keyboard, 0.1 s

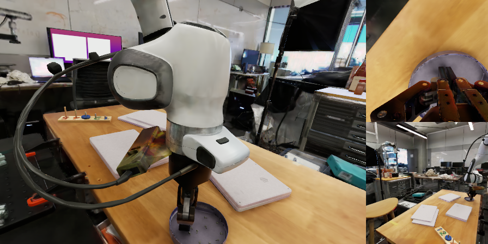R 29 311 283, 1 100 -1, 8 1 100, 2. Camera 333, 3 34 94, 100 -8 0

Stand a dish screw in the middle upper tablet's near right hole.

> a8 r15 w9 e2 j1 x2
